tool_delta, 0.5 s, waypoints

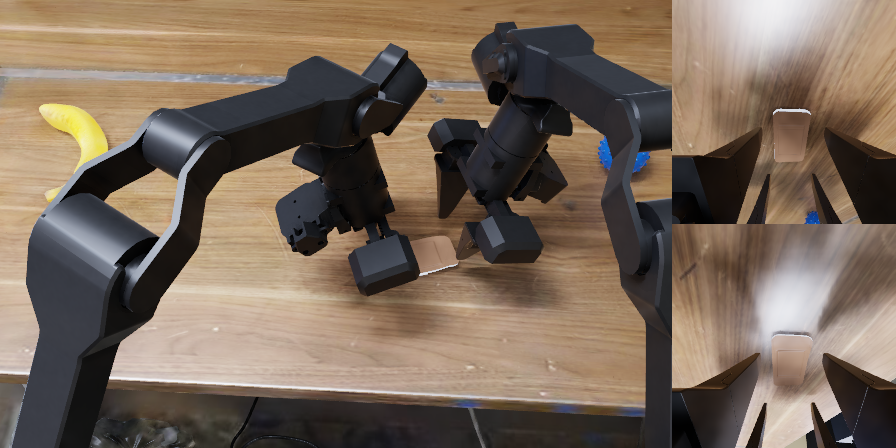R 136 676 520, -30 95 -8, 25 0 -97, 56. L 49 671 497, 23 97 7, -24 -1 97, 58. Camera 717, 0 79 62, 100 0 0

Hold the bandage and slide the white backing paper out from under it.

R501501520500500502501 L496500519500500500500
